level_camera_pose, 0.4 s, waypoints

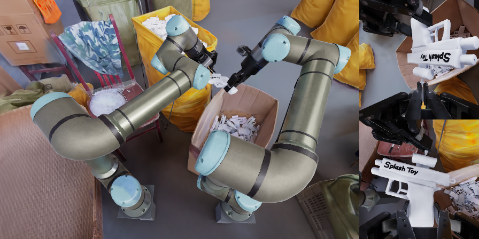R 217 613 593, -44 90 -2, 70 36 62, 47. L 142 600 692, 52 83 20, -73 56 -40, 5. Camera 1419, -1 82 57, 100 2 0
R554653398456590498570536562047 L535650423552583520427556460005

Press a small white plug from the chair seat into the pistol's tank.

R554653398456590498570536562007 L536650422552583520427556460000
